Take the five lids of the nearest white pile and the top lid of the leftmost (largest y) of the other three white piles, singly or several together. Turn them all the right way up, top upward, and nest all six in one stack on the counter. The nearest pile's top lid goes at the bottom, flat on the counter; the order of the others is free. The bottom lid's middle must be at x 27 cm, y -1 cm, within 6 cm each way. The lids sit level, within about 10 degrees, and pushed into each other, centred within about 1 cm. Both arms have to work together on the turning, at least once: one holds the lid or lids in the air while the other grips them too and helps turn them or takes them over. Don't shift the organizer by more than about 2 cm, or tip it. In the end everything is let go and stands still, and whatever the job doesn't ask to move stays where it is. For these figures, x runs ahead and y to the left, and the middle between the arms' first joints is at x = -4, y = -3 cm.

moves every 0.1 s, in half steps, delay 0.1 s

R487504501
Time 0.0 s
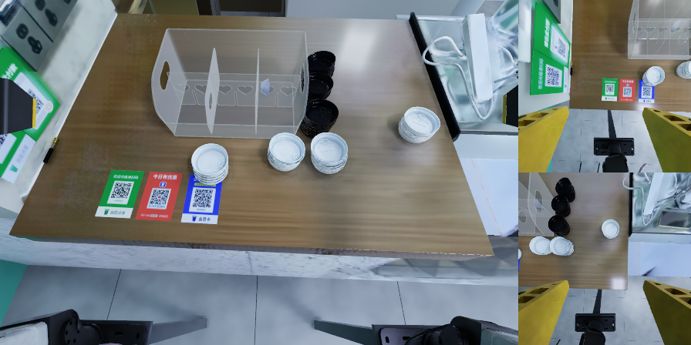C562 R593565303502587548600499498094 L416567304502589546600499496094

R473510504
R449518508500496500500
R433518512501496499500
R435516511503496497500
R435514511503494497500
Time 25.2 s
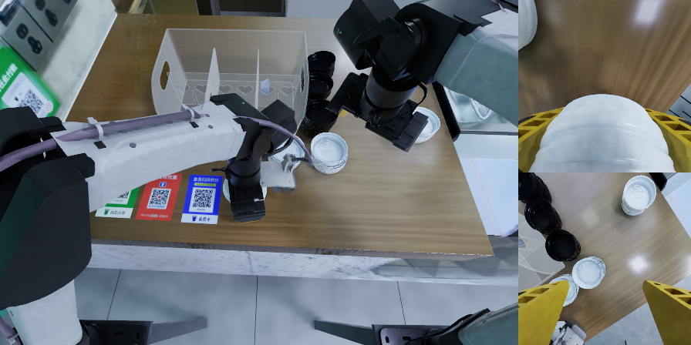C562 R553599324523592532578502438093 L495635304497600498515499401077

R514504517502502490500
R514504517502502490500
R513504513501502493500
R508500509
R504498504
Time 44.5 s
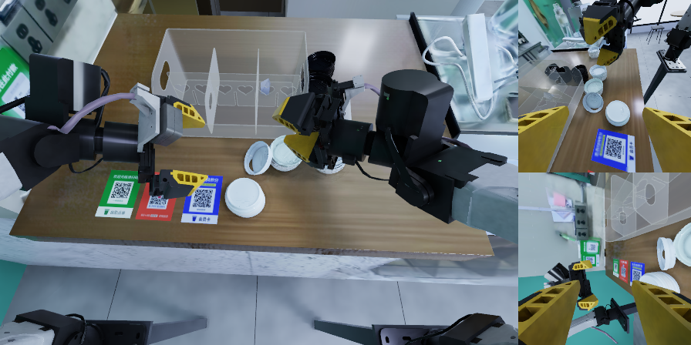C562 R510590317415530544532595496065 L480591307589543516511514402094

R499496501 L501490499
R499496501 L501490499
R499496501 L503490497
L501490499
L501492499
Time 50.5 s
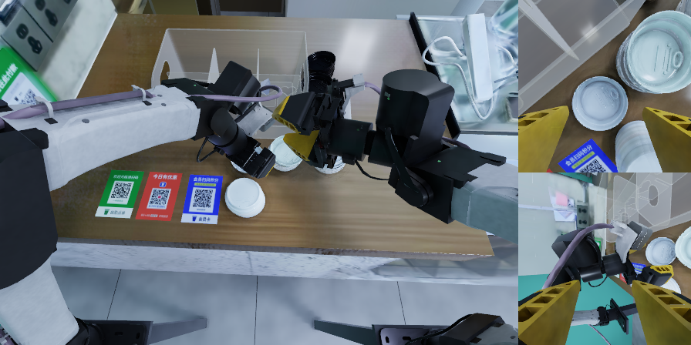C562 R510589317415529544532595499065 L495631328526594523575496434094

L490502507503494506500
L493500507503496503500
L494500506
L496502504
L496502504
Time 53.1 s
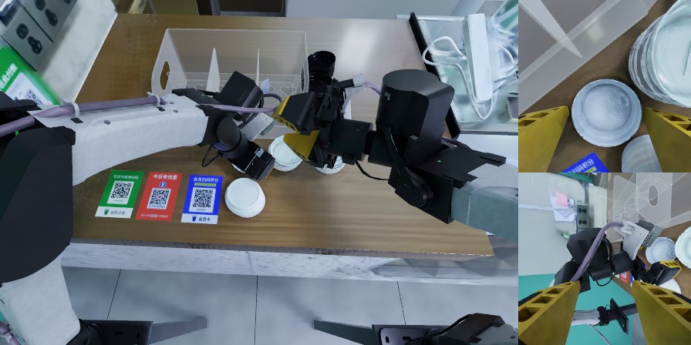C562 R510589317415529544532595499065 L494636330523594526577499436094

L497502497
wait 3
L499500499500500500494
L500500500500500500494
L500500500500500500489
L501498501501500501489
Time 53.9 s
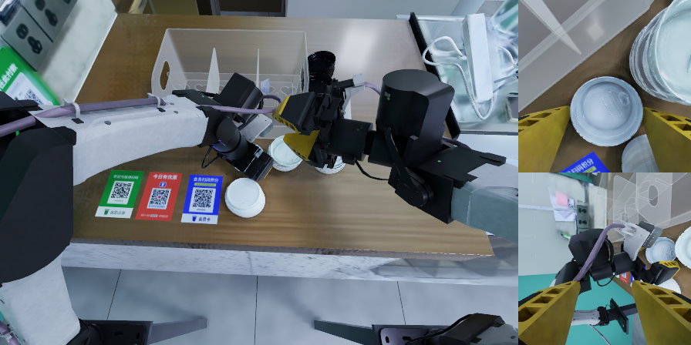C562 R510589317415529544532595499065 L494637330522594526577499436086

L501498501501500501489
L500498503500500500489
L501498501500502500494
L501498501500502500494
R506498494503500500514 L501488501500502500494
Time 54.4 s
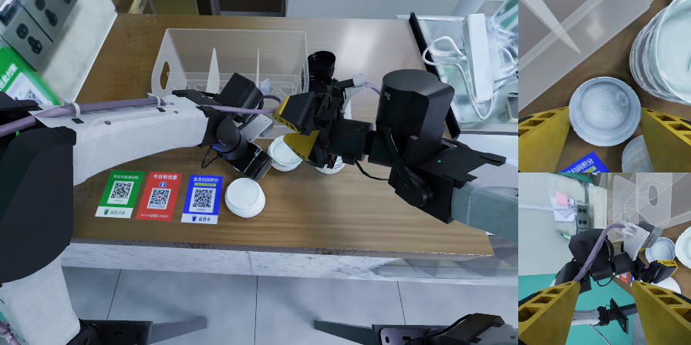C562 R510589317415529544532595499065 L494637330522594525577499436080

R510494490507498499500 L501476501501500499504
R514492486517494497496 L503446503500500497500
R516480482530490496489 L504418504500498494500
R514472478542484495500 L511400509496494479500
R513470476550482493500 L521386516493488462500
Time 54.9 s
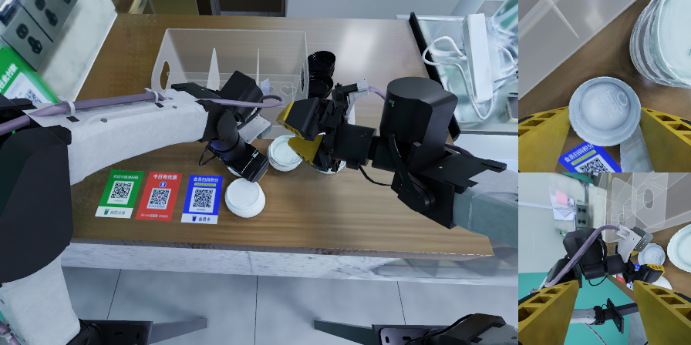C562 R513590316415527544533594507068 L492634326518597518577497436080

R510472476552480491500 L520386511488482450500
R507474473554480489500 L518388510486480446500
R506474472554478489506 L520394500484480443500
R506472472555478491506 L523396495484480443500
R503472472555480491506 L520398489482482442500
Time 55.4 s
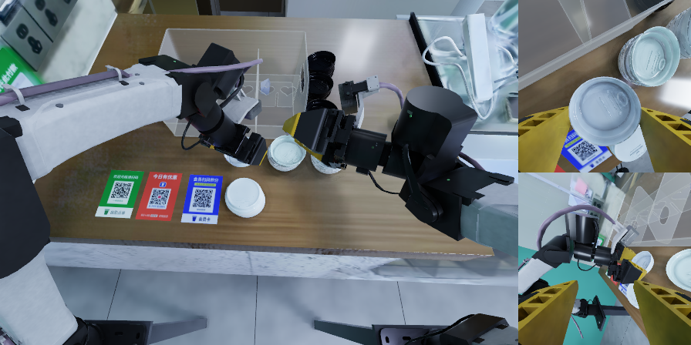C562 R515588313411519542535586537073 L493623327540591509581469450080

R500472469554480489500 L517402483482482442500
R495474469554480489505 L512412475479482442500
R495472472555480491500 L510418470479482442500
R490474473555480491500 L509420466479484442500
R489478474554480489500 L507420465479484442500
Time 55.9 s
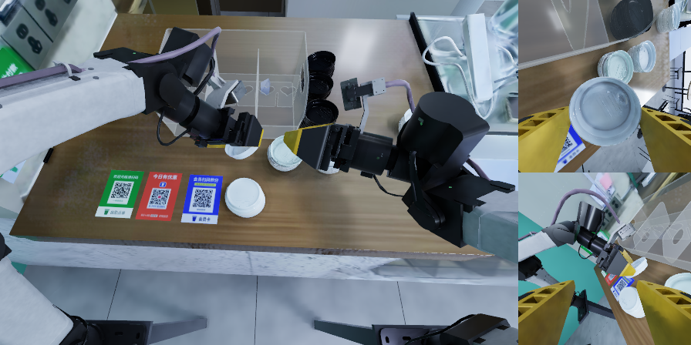C562 R514585309407511536534568565078 L494612324565576507573440468080

R486480474554480489505 L505420462479484442500
R483482477554480489505 L502420459479484442500
R479486479554480489506 L499422456478484443500
R478490480554480489500 L499424453478486443500
R475490483554478489500 L496428453476486445500
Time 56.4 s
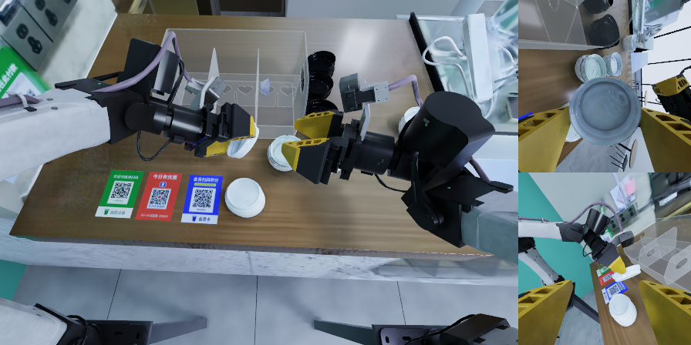C562 R513583307405507530530542585085 L494603319586550512552416481080

R470486481554478489500 L493432450474488445500
R469480483555476491505 L491436450472488446500
R468470484558478493505 L489440449471488447500
R468466487558478493505 L489444449469488449500
R468466487555478493500 L488452453469490452500
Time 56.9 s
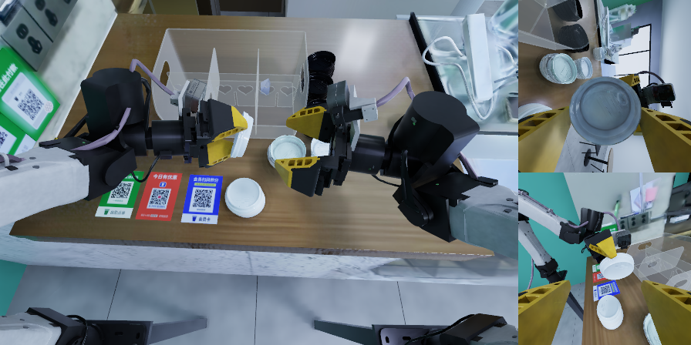C562 R509584305402507521522515596091 L494592313596516521519403487080

R472468491545482495500 L489468463469494466500
R472472491534486497500 L492476469472496477500
R472474491524490499500 L493470473483496483500
R472476491518492499500 L493462479494496486500
R475474494517492500500 L495462480499498487500
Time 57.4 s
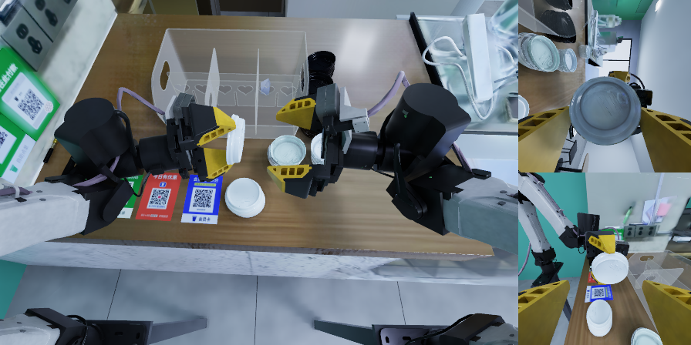C562 R506582304401507515515497599092 L492588309597503523503400502080

R476474496514494500500 L496466479502498490500
R476476498513496502500 L497470477502498490500
R475476497513496502500 L497466477504498490500
R477476500510496502500 L497470483506498492500
R483474503510498502500 L496476487506498494500
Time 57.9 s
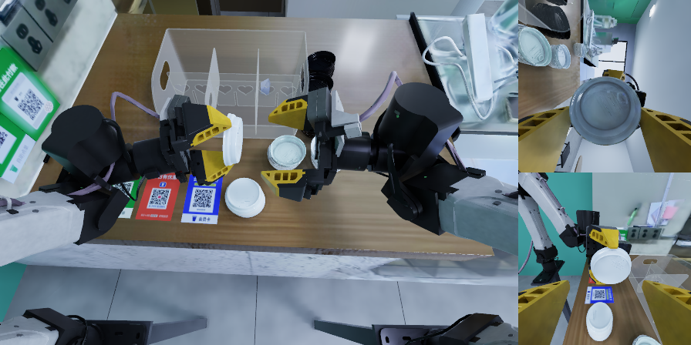C562 R504582302401507512512494599092 L492585306597500524499400504080

R487474504510500502500 L497480489504498496500
R489478503507500501500 L499480490506498497500
R489478503507500501500 L499480490507500496500
R489478503507500501500 L499482490509500497500
R490480504507500501500 L499488493506500497500
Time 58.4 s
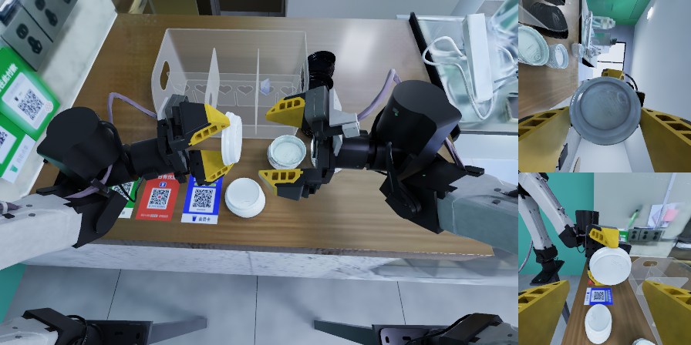C562 R503581302401506512511491599092 L492584306597498525497400504080

R494488503 L500492494
R499494501 L500496497
hold
hold
hold
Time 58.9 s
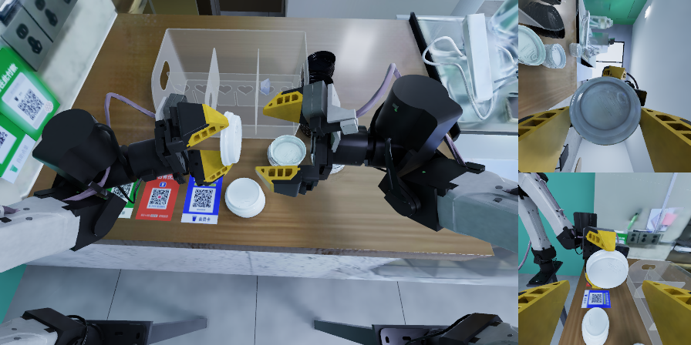C562 R502579303401506512512489599092 L492583305597497525496400502080

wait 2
R494500500497500500500
R489504503493498501500
R476510507486498503500
R467520512479498501500
R459522512473498501500
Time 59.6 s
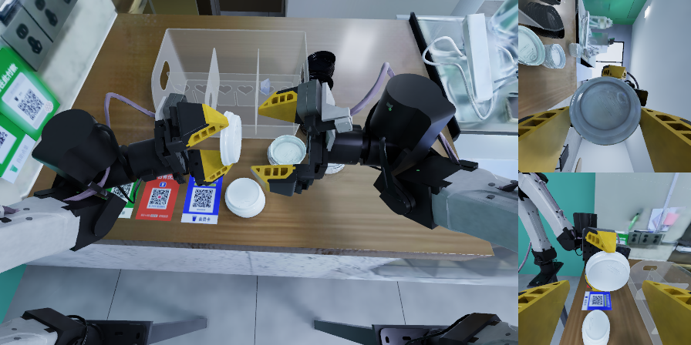C562 R499580303401506510510493599092 L492583305597497525496400502080

R460518514476500501500
R472510511480502503500
R477506508489502503500
R479504507493502501500
R477504505
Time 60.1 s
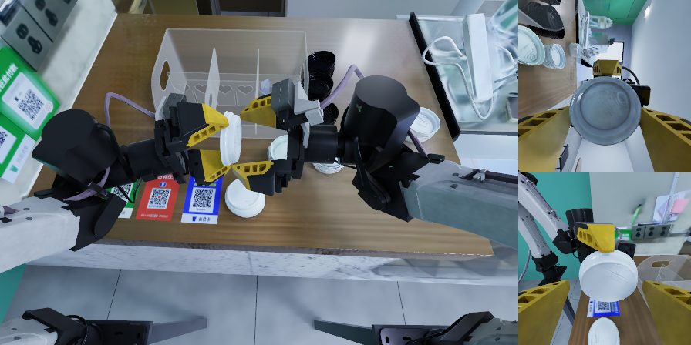C562 R492582304401506509509502600092 L492583305597497525496400502080

R479506507
R484506507
R484508507
R483506506
R484506504
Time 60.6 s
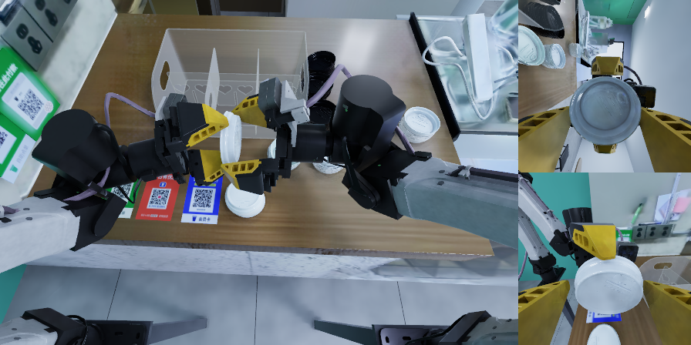C562 R489583305401507509509502600092 L492583305597497525496400502080

R490504504
R494504506
R497504506
R499504504
R497504503
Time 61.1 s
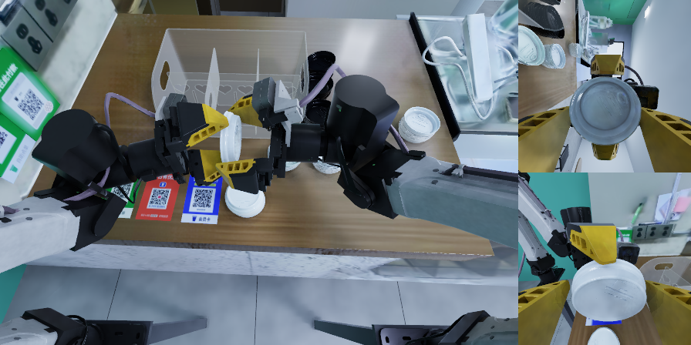C562 R487583305401507510510503599092 L492583305597497525496400502080

R499504501
R499504501
hold
hold
hold
hold
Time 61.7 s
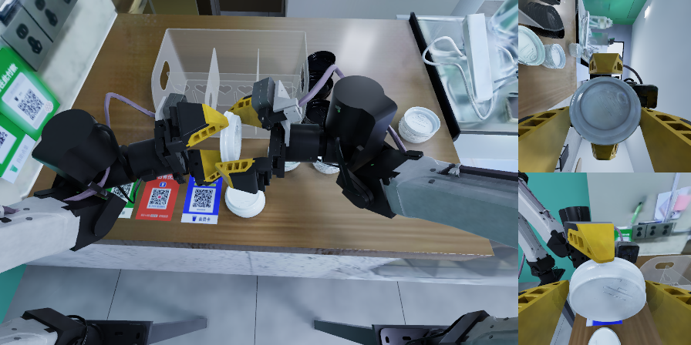C562 R487583305401507510510504599092 L492583305597497525496400502080

hold
R500502500500500500494
R500502500500500500494
R500502500500500500489
R500502500500500500489
R501502499500500500489
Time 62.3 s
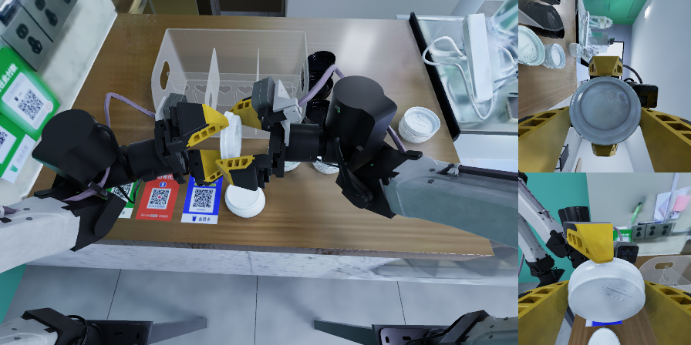C562 R487583306401506511511504599081 L492583305597497525496400502080

R500502497500498500489
R500500497500498500494
R500502497500498500494
R500502497500498500494 L500500500500500500515
R501502499500498500504 L500500500500500500515
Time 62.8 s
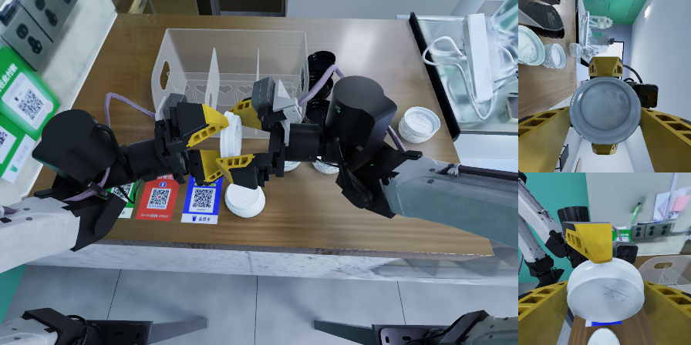C562 R487583306401506511511503599080 L492583305597497525496400502085

L500500500500500500509
hold
hold
hold
R510500499 L489500503
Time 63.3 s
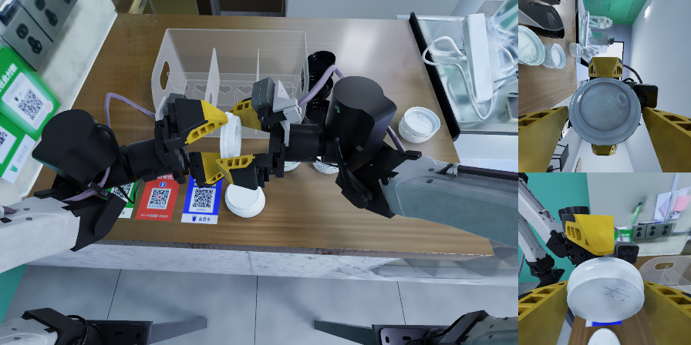C562 R487583305401506510510503599080 L492583305597497525496400502094

R521498499 L477500503
R535496496499502496500 L459502504500500503500
R548496495499502493500 L441500505
R554496492500504483500 L429504502498492513500
R551494489503502472500 L425510498496484524500
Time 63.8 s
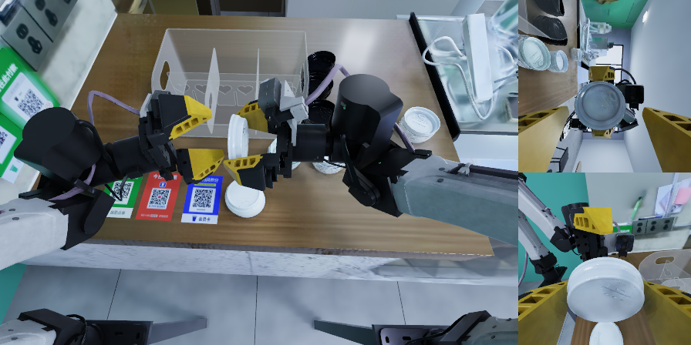C562 R492585305401513509511510599080 L483584308595500530498400506094

R538498490507500465500 L425502495505478531500
R525484500519500465500 L426490499518476536500
R513480510527500465500 L426484508524474538500
R507486516527502462500 L425474518528472540500
R501494518524502459500 L422472521526472541500
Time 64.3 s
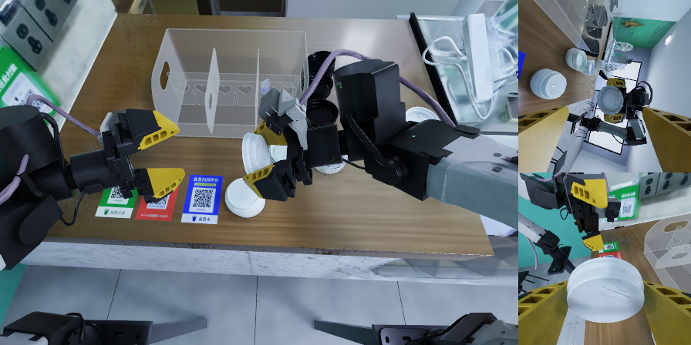C562 R498592302409541505513516598080 L469589304588523542516403520094

R494506517522500456500 L422476521525470543500
R493522518516502453500 L421480519521470544500
R496532518513502451500 L418482519518470544500
R497530517510504451500 L415484519517474540500
R497526520510502451500 L414484518515478535500
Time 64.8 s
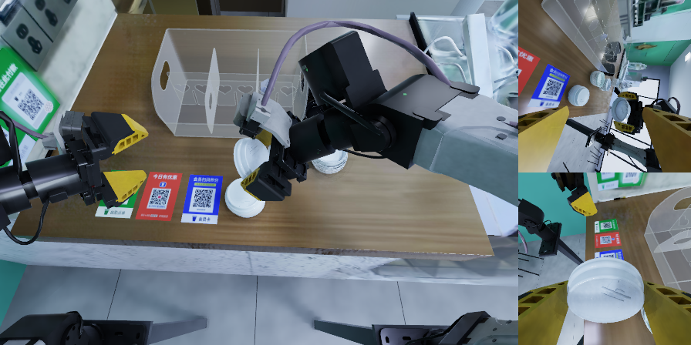C562 R497596301428569503515511598080 L452591304567544560537410523094

R498526518510502451500 L440482514513486524500
R500528520509502449500 L467476512514496517500
R501530518508502451500 L487474510513500510500
R501530518508502451500 L491474508508500506500
R503530517506502449500 L494476508507500504500
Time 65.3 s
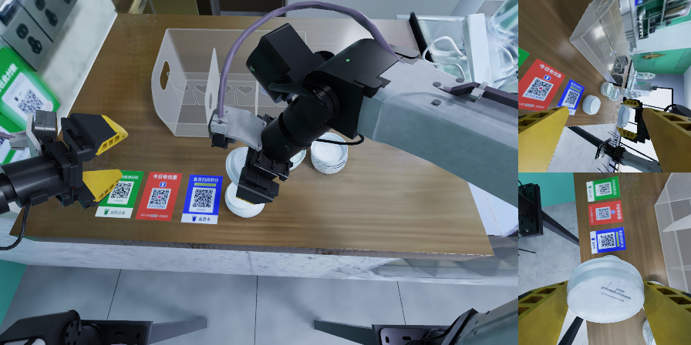C562 R496603302455589500517508598080 L446591304560548564544414523094

R503530517506502449500 L494476508508500503500
R503528517505504451500 L494482508506500503500
R506530517505504451500 L496490504
R504538516505504451500 L500494503
R503544517505504453500 L500502500
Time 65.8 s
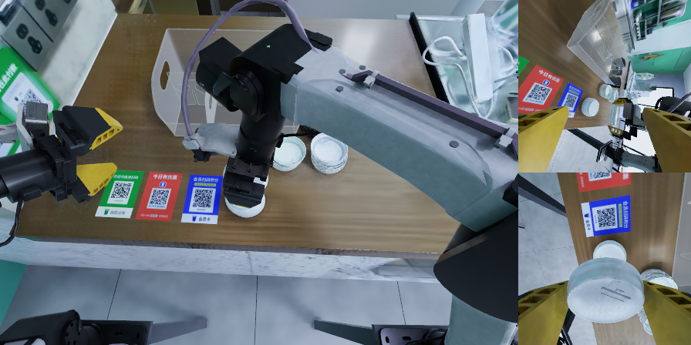C562 R496609302484599496518507598080 L445588306559547566546414520094

R503534514506504466500 L500504500
R506530514509504480500
R508520511507502490500
R510520507506502494500
R510526502504500493500
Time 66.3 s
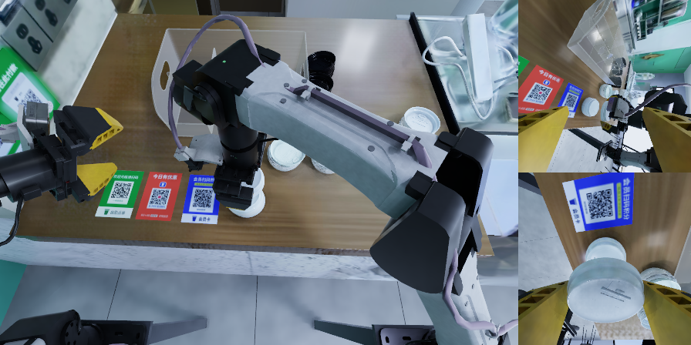C562 R494617304499600497520503598080 L445588306559547566546414521094

R516524496500500492500
R514516497501500493500
R511516497503500494500
R511518497503500494500
R513512496503500494500
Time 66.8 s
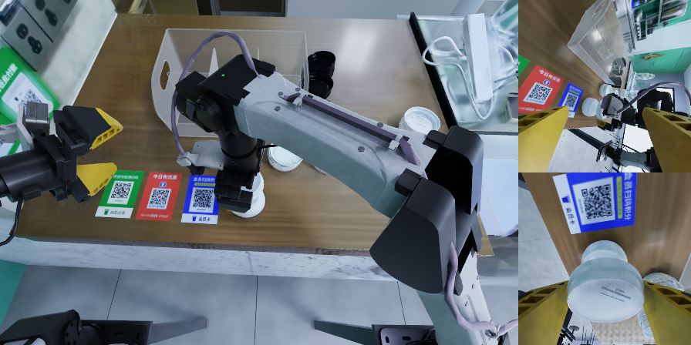C562 R494622304500600497520503598080 L445588306559547566546414521094

R513502496
R511496497
R510494499
R510492499
R510492499
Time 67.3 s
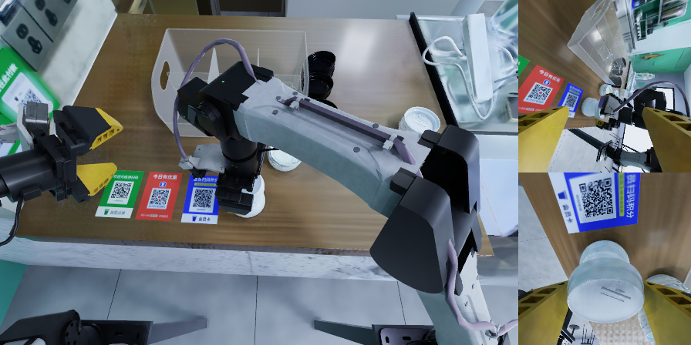C562 R495623303501600497520503598080 L445588306559547566546414521094

R509492497
R504490499
R503486500
R500484500
R500488500
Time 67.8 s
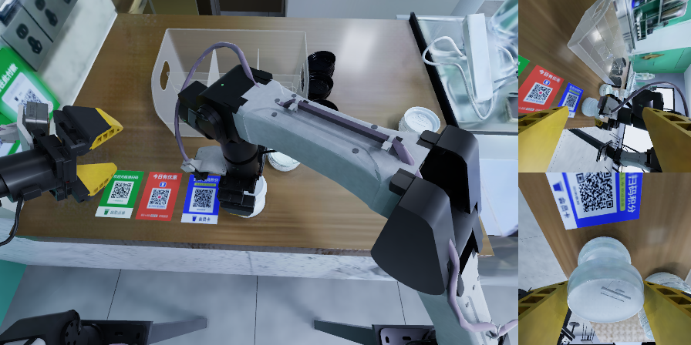C562 R496623303503600498520501598080 L445588306559547566546414521094

R500496500
hold
R500504500
R500504500
R500504500
R500504500
R500504500
R500504500
R500504500
R500504500
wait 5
R496514499
R492522497
R489528497
R492532494
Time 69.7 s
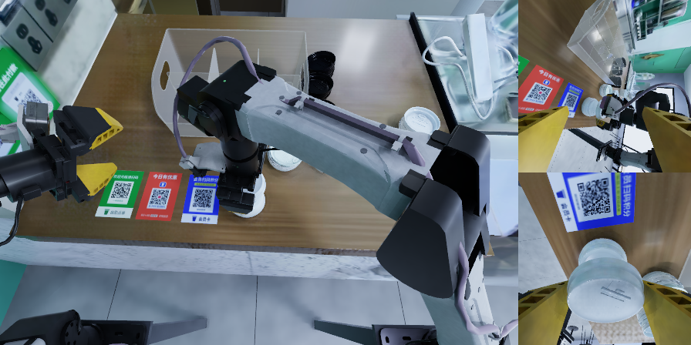C562 R495622304501600500520500598080 L445588306559547566546414521094

R493536493
R497534491496502496500
R499534493496502496500
R500534494496500496500
R501536496
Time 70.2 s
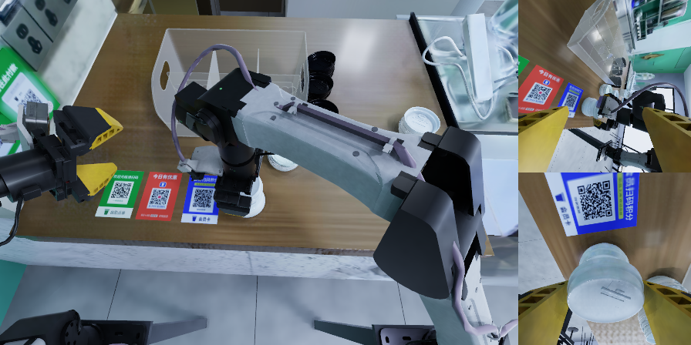C562 R494624303501600500520500598080 L445588306559547566546414521094

R503534494496500496500
R503528494
R501524496
R501520496
R501520496
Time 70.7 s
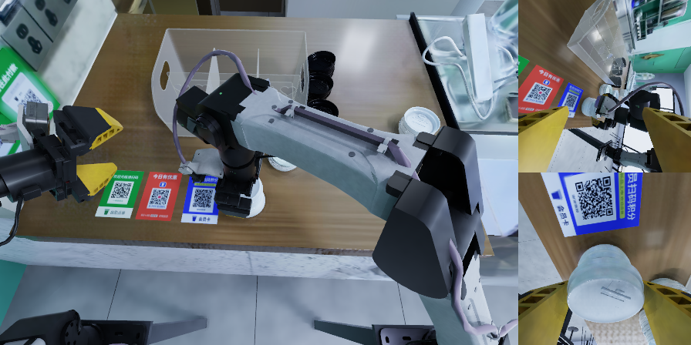C562 R494626303501600500520500598080 L445588306559547566546414521094

R501518496
R500512497
R499504499
hold
hold
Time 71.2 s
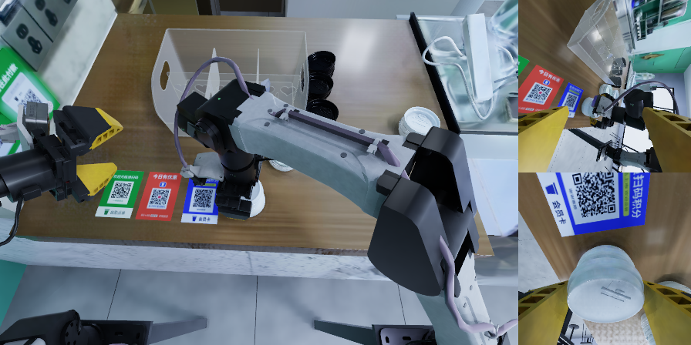C562 R494629303503600498520501598080 L445588306559547566546414521094

hold
R500504500
R499512501
R501514501
R503514500
R504510499
R503506500
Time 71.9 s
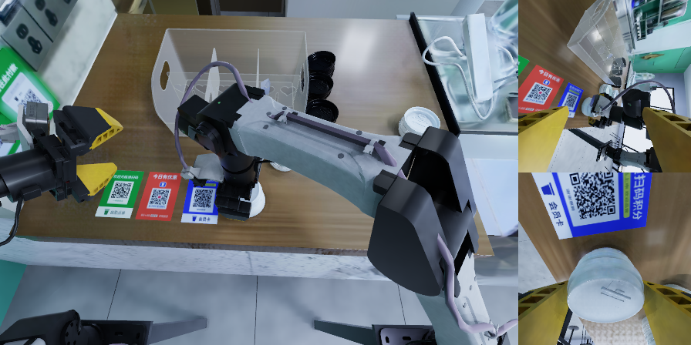C562 R494631303502600499520501598080 L445588306559547566546414521094

R503504500499500499514
R500502500500500500514
R500502500500500500510
hold
hold
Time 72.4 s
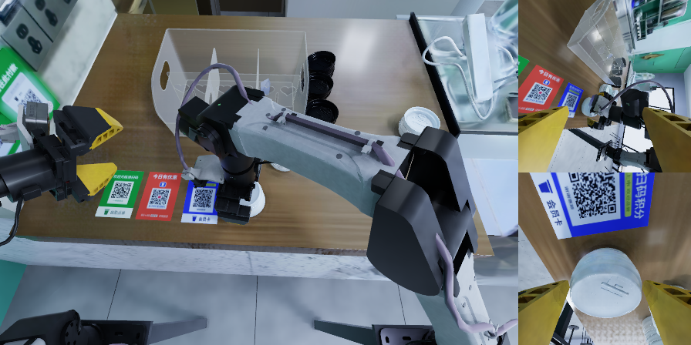C562 R494631303503600498520501598093 L445588306559547566546414521094

hold
R500486503
R497470503
R499434504501500507500
R496402510506500517500
R517390506511500534500
R535378502514500551500
R559382495514500557500
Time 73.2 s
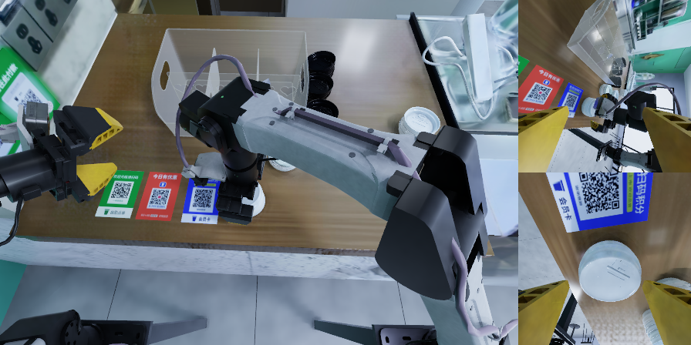C562 R497623301495600499521502598093 L445588306559547566546414521094

R564404494509498550500
R554436486504496538500
R535460485501494527500
R526464486503494523500
R521460490504494521500
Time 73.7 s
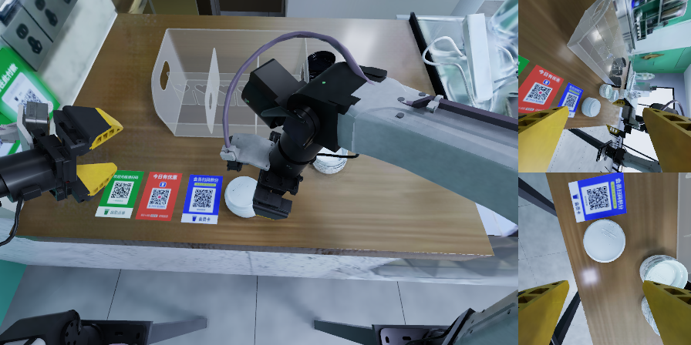C562 R507614300475597504522502597093 L445588306559547566546414521094

R523454495505496520500
R518454499505496520500
R516458499507496518500
R516460499506496517500
R517462497506498517500
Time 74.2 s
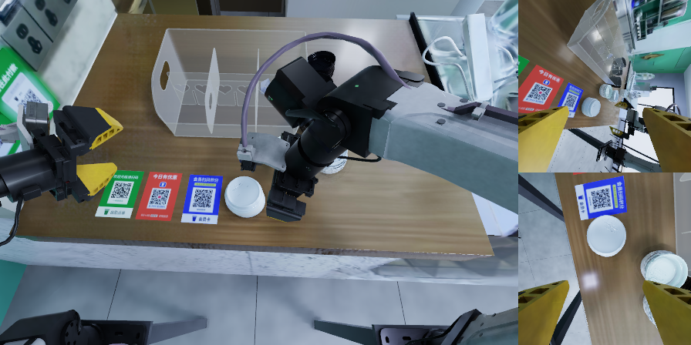C562 R511612299468595504521503598093 L445588306559547566546414521094

R516460499506498517500
R510462499506498514500
R504466499506496511500
R503468500507496510500
R503470500507498510500
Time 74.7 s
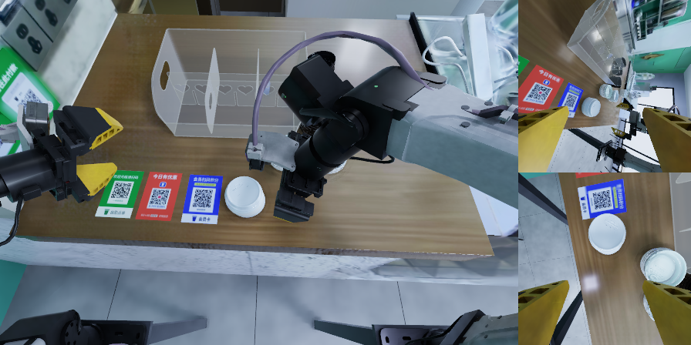C562 R513611299465594504521504598093 L445588306559547566546414521094

R503468503507498510500
R503468503506498509500
R500472503504498507500
R499484501
R499490501
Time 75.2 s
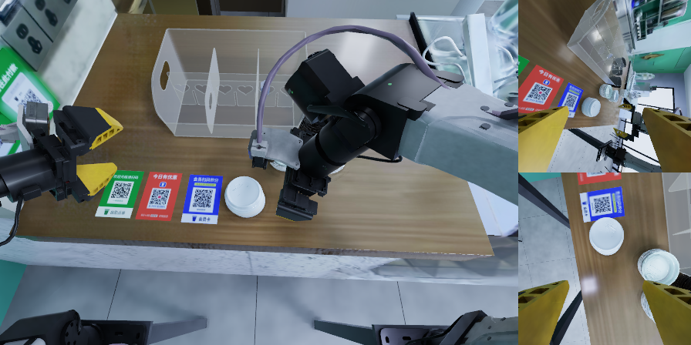C562 R513608299462592506520502598093 L445588306559547566546414521094

R500492503
R500492503
R500494503
R497492503
R497494503
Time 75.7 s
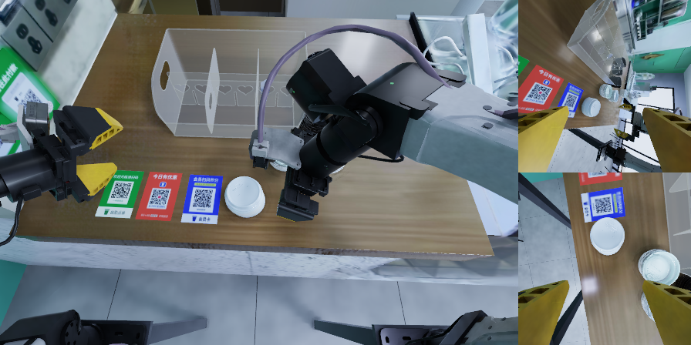C562 R514608298462592505520503598093 L445588306559547566546414521094

R497494503
R497496503
hold
hold
hold
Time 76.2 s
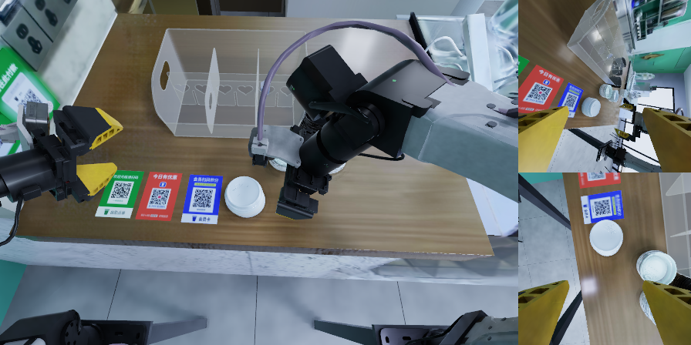C562 R513607299461592506520502598093 L445588306559547566546414521094

hold
hold
hold
hold
hold
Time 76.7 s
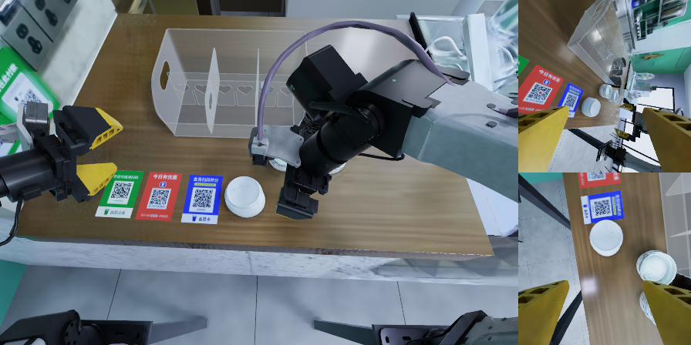C562 R513607299461592506520502598093 L445588306559547566546414521094

hold
hold
hold
hold
hold
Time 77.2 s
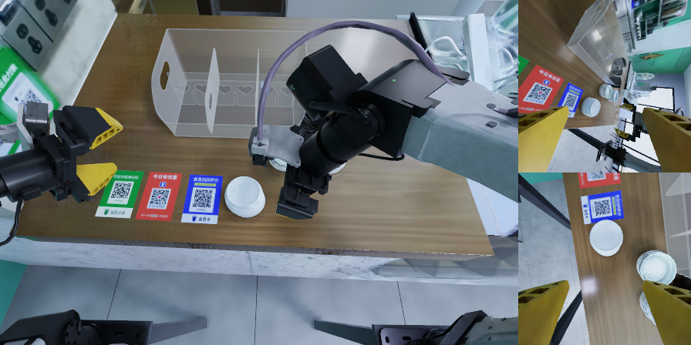C562 R513607299461592506520502598093 L445588306559547566546414521094

hold
hold
hold
hold
hold
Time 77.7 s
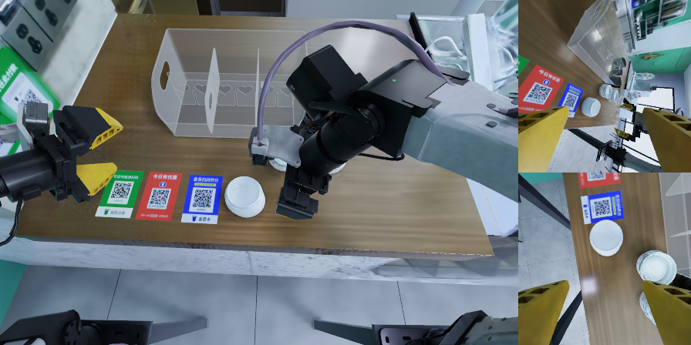C562 R513607299461592506520502598093 L445588306559547566546414521094

done
